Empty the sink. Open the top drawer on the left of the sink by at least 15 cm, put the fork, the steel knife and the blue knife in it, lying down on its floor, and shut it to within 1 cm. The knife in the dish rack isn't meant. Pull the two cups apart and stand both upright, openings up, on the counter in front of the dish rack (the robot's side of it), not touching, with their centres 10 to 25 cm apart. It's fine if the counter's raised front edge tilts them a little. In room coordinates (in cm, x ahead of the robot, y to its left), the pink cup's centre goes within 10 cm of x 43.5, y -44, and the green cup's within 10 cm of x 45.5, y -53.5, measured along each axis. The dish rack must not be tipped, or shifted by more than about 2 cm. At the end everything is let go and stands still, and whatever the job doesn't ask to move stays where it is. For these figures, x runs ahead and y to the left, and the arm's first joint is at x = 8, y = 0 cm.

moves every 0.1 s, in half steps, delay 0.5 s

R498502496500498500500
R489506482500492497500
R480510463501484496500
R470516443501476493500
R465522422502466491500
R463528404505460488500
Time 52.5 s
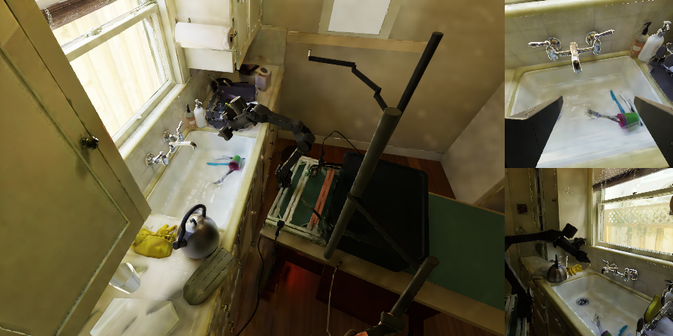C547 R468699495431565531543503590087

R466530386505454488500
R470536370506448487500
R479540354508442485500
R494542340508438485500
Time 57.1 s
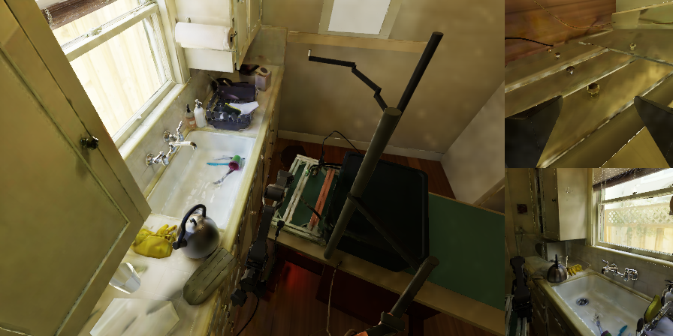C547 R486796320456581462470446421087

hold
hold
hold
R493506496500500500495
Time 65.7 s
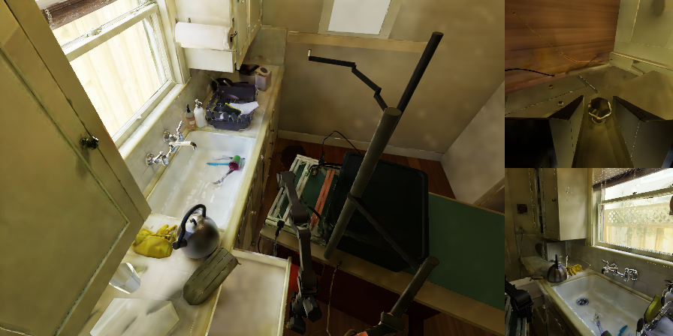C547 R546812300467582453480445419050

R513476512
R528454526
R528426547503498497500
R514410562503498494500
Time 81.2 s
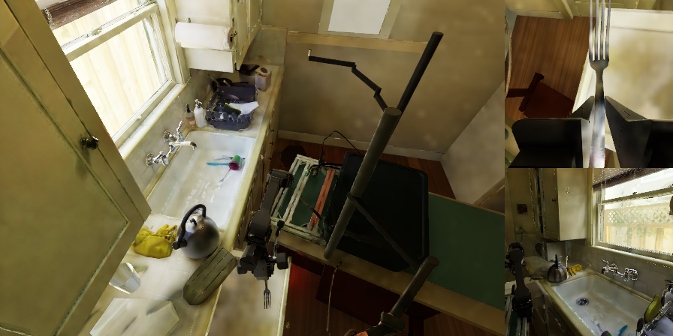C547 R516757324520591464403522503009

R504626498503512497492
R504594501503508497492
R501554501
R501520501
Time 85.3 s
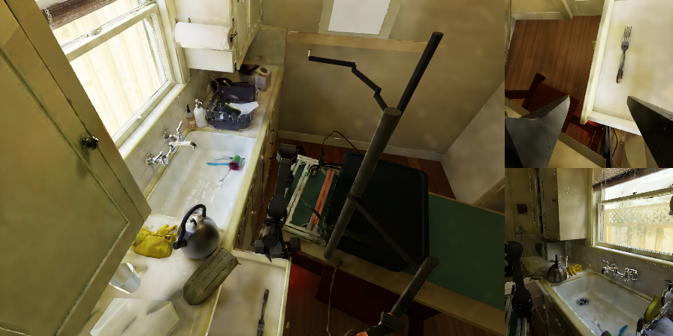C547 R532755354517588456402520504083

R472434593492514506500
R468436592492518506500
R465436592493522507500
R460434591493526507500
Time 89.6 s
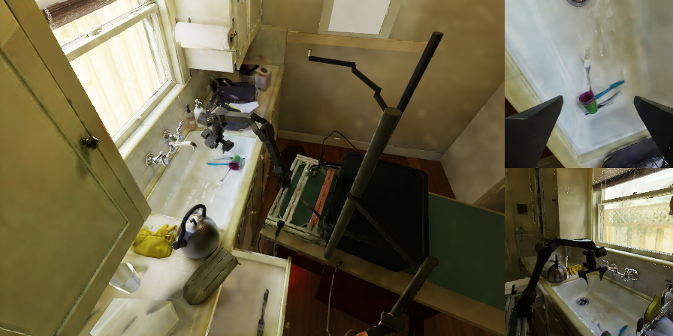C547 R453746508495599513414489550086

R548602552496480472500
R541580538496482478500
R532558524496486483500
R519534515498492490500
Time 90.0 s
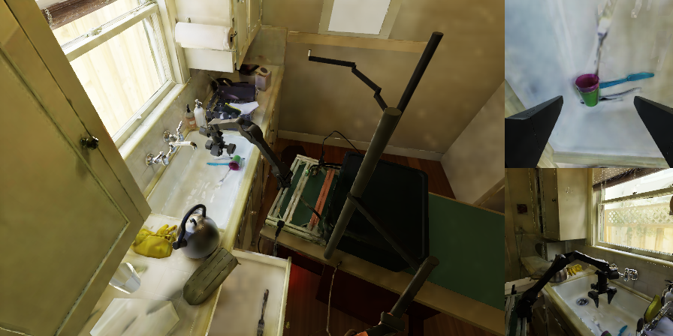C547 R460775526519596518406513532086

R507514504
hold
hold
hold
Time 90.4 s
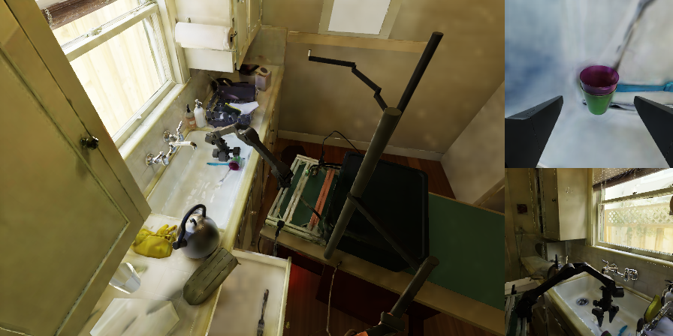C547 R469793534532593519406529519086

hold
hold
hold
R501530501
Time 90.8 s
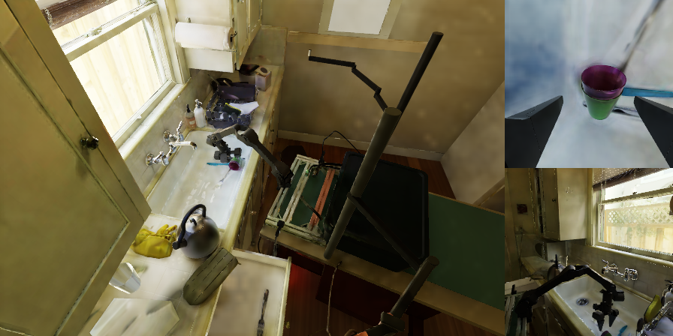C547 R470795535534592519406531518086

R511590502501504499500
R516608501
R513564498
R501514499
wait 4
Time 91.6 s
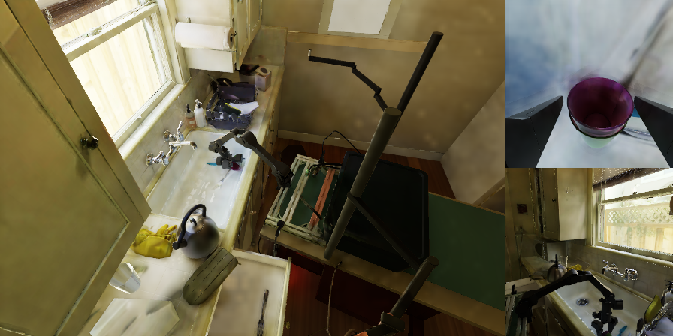C547 R472810535535592519407531520086

hold
R499498499
R497498500501500501466
R500498500501500501466
R500500500500500500481
R500500500500500500484
R499502501500500500484
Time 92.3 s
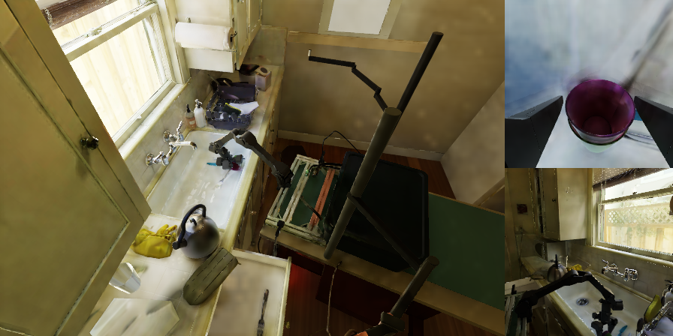C547 R472810535534592519407531519086

R501500499500500500484
R498498490
R495498479
R493496475
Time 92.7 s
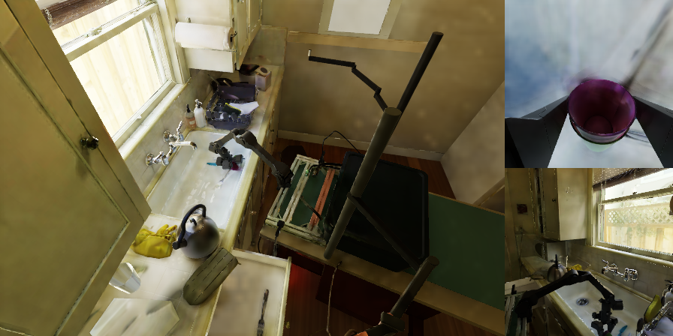C547 R471809535534592519407530519069

R494496473
R494496473
R494496473
R493494475
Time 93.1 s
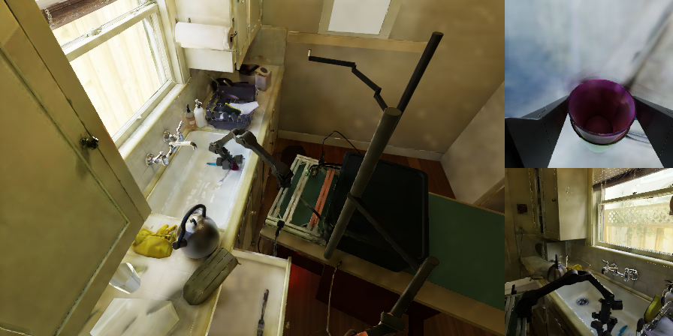C547 R471809533534592519407530519069

R493494475
R493494475
R494494473
R493478469
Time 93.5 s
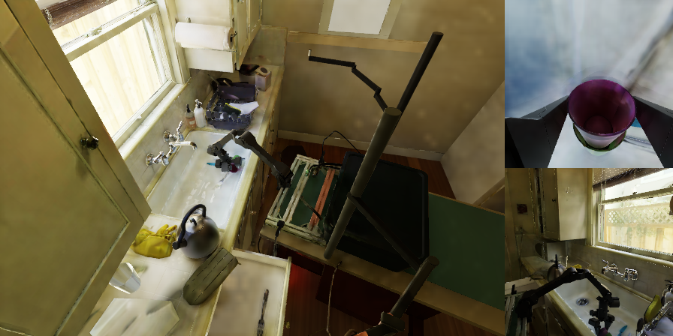C547 R470809527535592519407531519069

R491466468
R493446478505512510490
R494432489508524518490
R497430503511530524490
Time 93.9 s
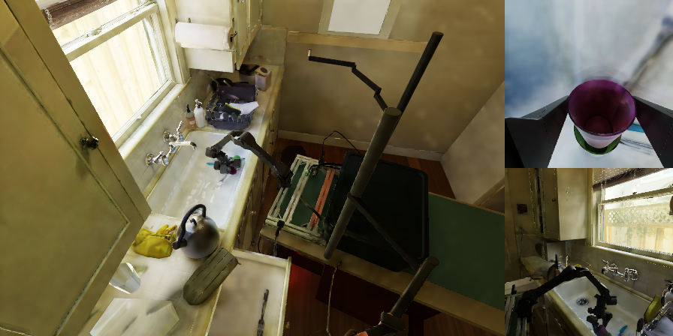C547 R468807522534592519407530519069

R495434509511530524490
R499438510510530525490
R498440511510530525490
R506444514510530525490
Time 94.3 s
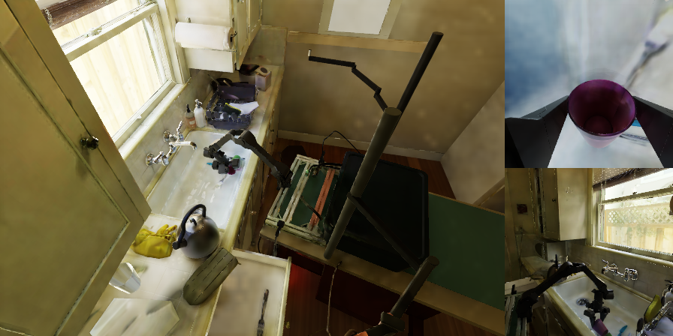C547 R467797518531593519407525527069

R506446517508530527490
R511450518508530527490
R512452519508530527490
R515454519508530527490
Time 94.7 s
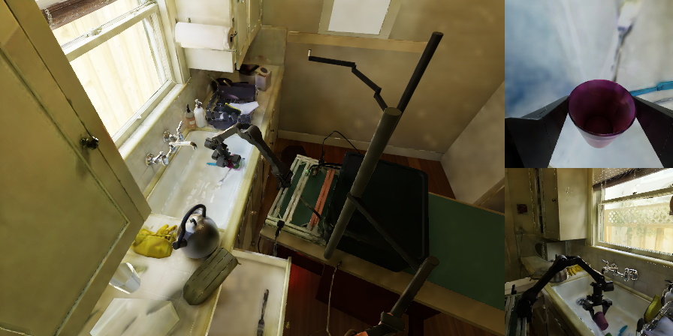C547 R467784520519596521412507548069

R518456519507530525490
R521460522507528525490
R522460523508528527490
R525462523508530527490
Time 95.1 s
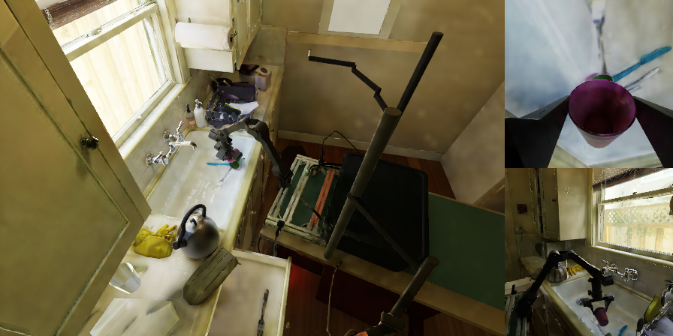C547 R469774524506597525425488565069

R525464523507530528490
R527464524507528528490
R529464524507528528490
R528466523507528528490
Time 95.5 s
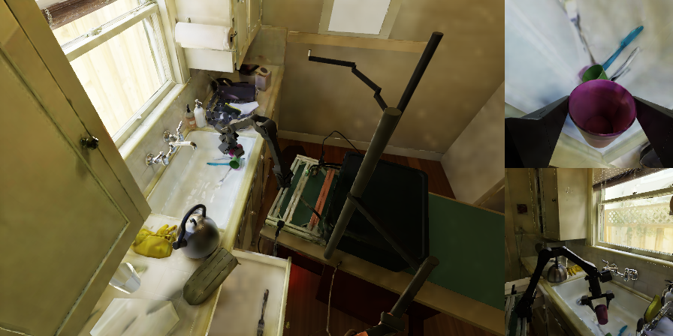C547 R473765529494595530443473577069

R529468521507528528490
R531468523507528528490
R532468524506528529490
R532468524507526531490
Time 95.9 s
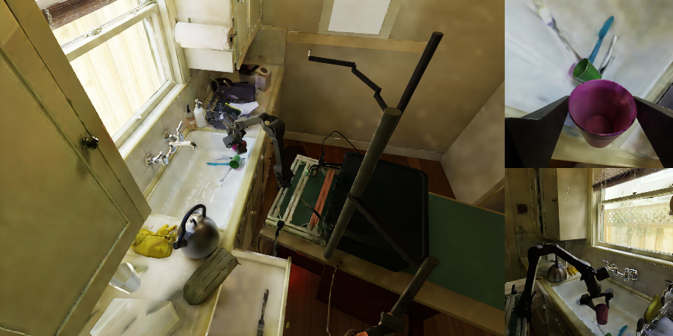C547 R479757534483591537466460585069

R532468524508526529490
R534468525507526531490
R535468524507526531490
R537468525509524532490
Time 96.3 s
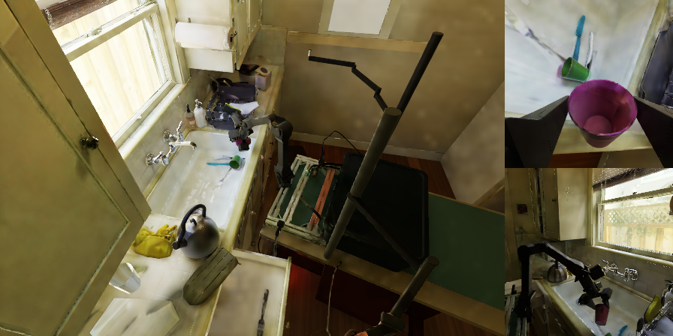C547 R486751538474585545492451587069

R538468524507524531490
R538468524506522532490
R539466525509522532490
R539468525509522532490
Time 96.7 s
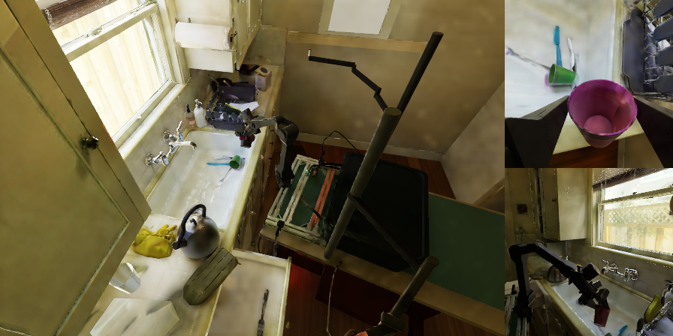C547 R494744544466575556522448583069

R538468526509522532490
R531474520506518527490
R525478514505514521490
R513488506502508510490
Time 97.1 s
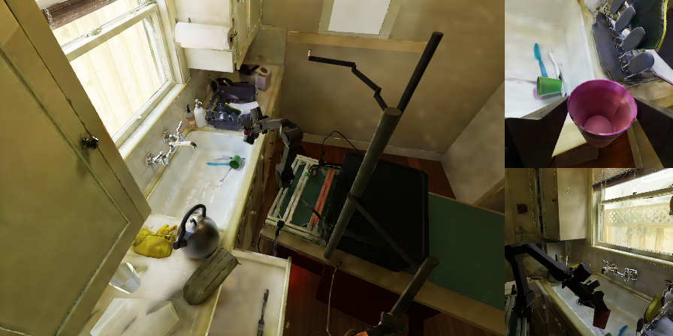C547 R502738549460564566546452574069

R503496503
hold
hold
hold
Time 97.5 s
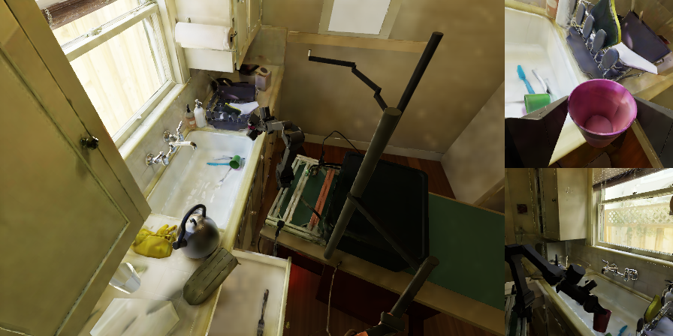C547 R508733552459555573562458567069

hold
R502500510500502506490
R505504537499508516490
R513512569496516529490
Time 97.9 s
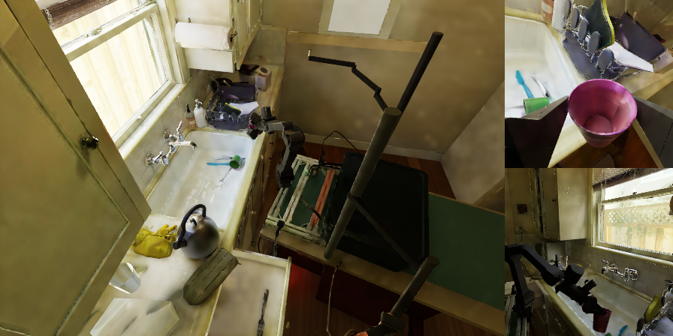C547 R508733552459554573563459566069

R521522592493522540490
R532532602494526548490
R540538599494526548490
R544544586495522544490
R537538566497516536490
R526526540498510523490
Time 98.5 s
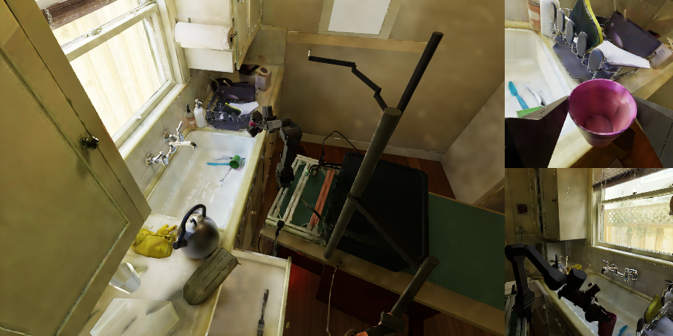C547 R511736564458549576575472560069

R511510515500504508490
hold
hold
hold
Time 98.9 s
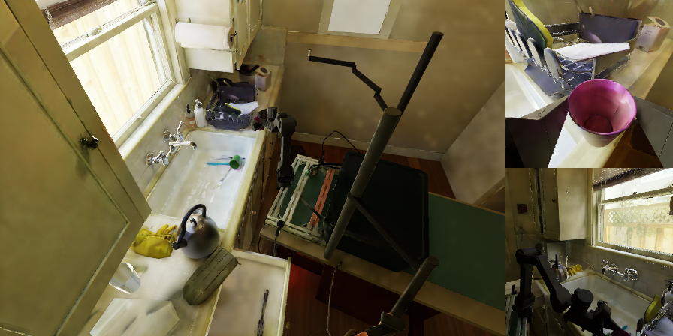C547 R519745581457539582589500546069

hold
hold
hold
R490508502499498501490
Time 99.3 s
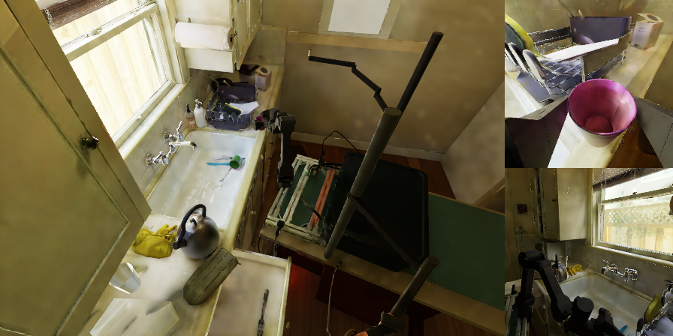C547 R520747583457537583589503545069

R480514504497496500490
R475516504499494499490
R475516507
R483512504500496500490
R482510505
R482512505500496500490
R476516505
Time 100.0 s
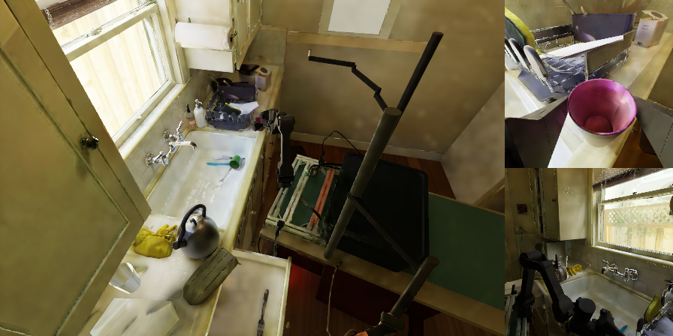C547 R517749583456538581588504547069

R476518505500494500490
R485512505
R494508503
R497508500
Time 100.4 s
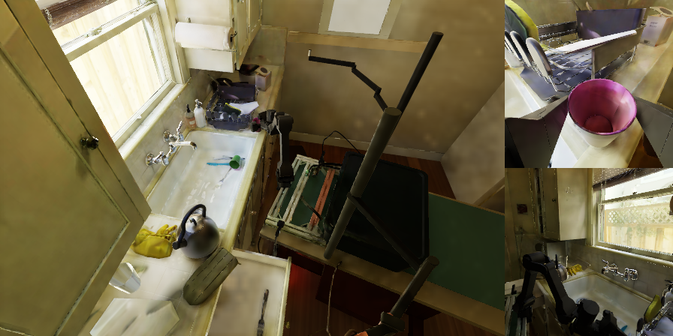C547 R513752584454538580587503549069

R499504501
R500504500
R500502500500500500514
R501504499500500500512
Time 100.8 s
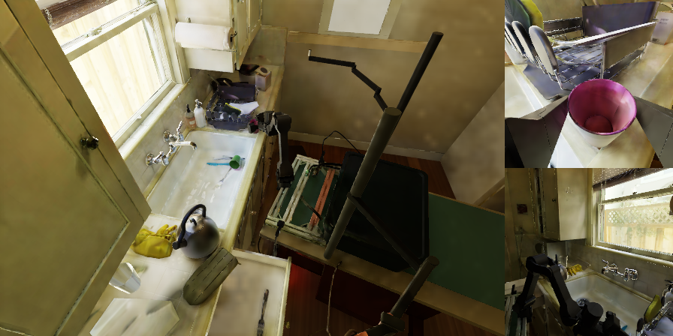C547 R510755585451538579586503551069

R501504499500500500510
hold
hold
hold
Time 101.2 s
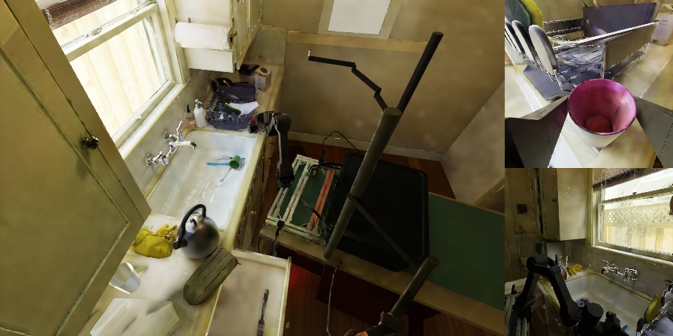C547 R510755585451537579586503552070

hold
R505474491
R508450483
R500446473499494486500
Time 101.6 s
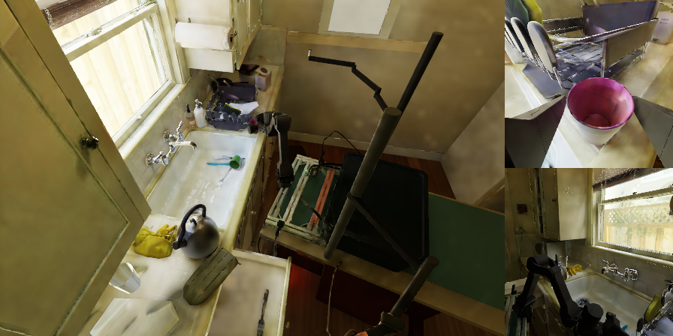C547 R510756585451538579586503552079

R489458468499490472500
R481470467498486463500
R479474470500486465500
R480476471501486463500
R479478470501484466500
R480476471501482466507
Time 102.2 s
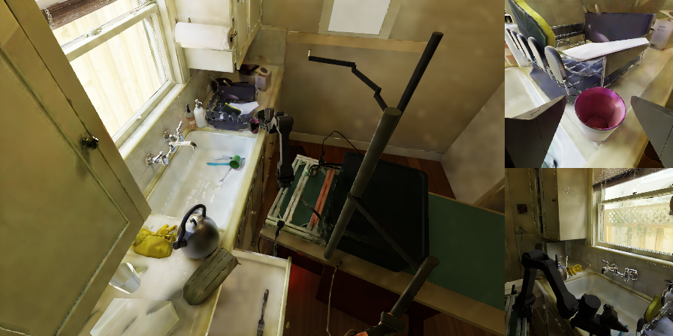C547 R509746580451543576583496555079

R482478473501482466507
R482476473501482466500
R480476471500480467500
R483476471501480469500
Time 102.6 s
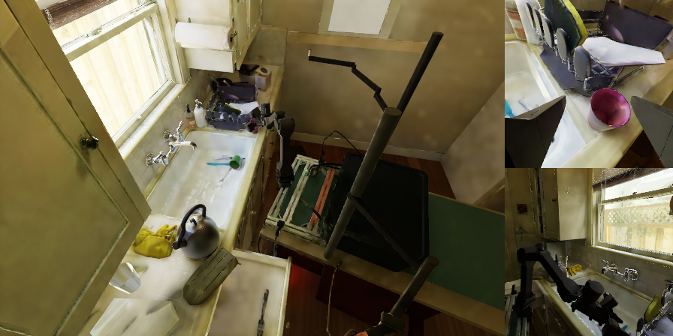C547 R505741574456554572574476563079

R483478471501478469500
R485478472501478469500
R483478471501478469500
R485478472500478470500
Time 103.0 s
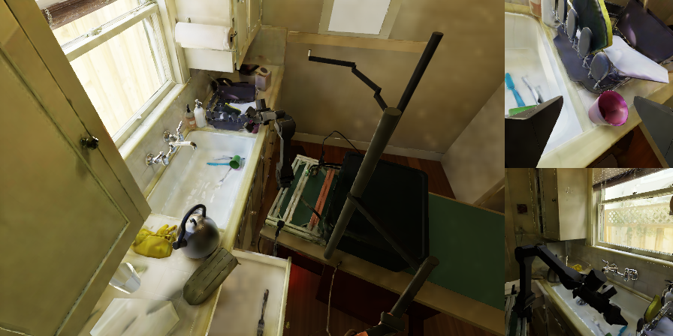C547 R501736569460564566557461572086

R485478472500476470500
R486480479500480476500
R491488483501486482500
R495492493500494492500
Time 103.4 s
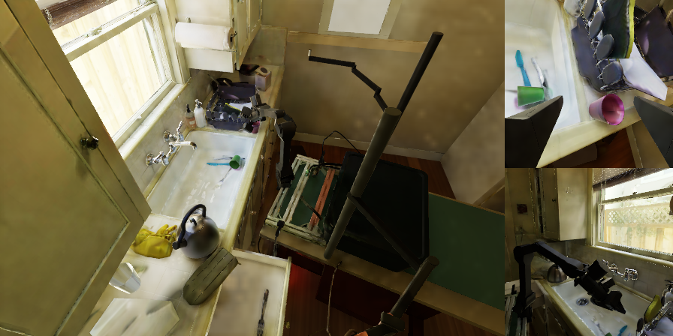C547 R497732563464571560535450579086

hold
hold
hold
hold
